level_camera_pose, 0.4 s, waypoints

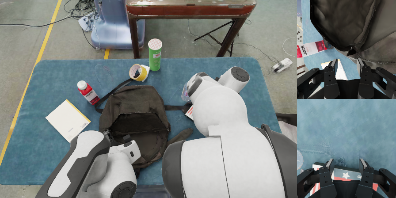R 305 833 312, -3 100 1, 88 3 -48, 50. L -183 724 123, -34 76 55, 30 64 -71, 40. Camera 861, -2 92 39, 100 2 0
R576708328497600501588503452050 L454681281466576555530564429040

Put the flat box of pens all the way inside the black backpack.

R576711327499600500587500450050
